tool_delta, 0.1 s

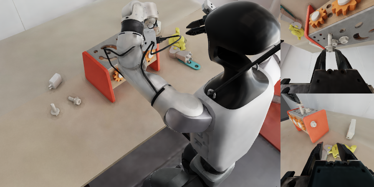R 190 651 841, -91 40 7, 11 8 99, 38. L -10 576 735, -17 82 55, -96 -1 -28, 22. Camera 780, 0 78 62, 100 0 0

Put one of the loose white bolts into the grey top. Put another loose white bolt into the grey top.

R500500500500500500501 L502500504500500500483
